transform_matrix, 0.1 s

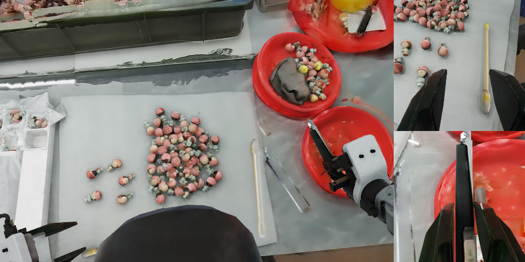R 184 -276 55, 65 16 -74, 22 -98 -2, 17. L 129 201 73, 22 -87 -43, -97 -24 1, 40. Camera 98 -4 675, 29 -5 -95, -17 -99 0
right matrix: 0.728 0.219 0.650 0.184 0.151 -0.976 0.160 -0.276 0.669 -0.018 -0.743 0.055; gripper: 0.017
left matrix: 0.111 -0.970 0.217 0.129 -0.419 -0.244 -0.875 0.201 0.901 0.006 -0.433 0.073; gripper: 0.040

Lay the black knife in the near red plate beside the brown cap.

right matrix: 0.721 0.219 0.658 0.187 0.164 -0.976 0.145 -0.293 0.674 0.003 -0.739 0.056; gripper: 0.000
left matrix: 0.111 -0.970 0.216 0.129 -0.420 -0.243 -0.874 0.201 0.901 0.006 -0.434 0.073
